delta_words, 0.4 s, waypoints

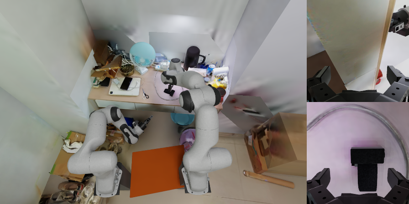R 144 1143 893, 0 100 0, -46 0 -89, 85. L -43 1332 696, 71 -32 62, 2 -88 -47, 85. Camera 1215, -2 84 54, 100 2 0

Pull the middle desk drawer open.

R right 1 up 2 tipaway 0 L right 9 down 18 away 10 tipnear 1 ccw 3 tipright 6
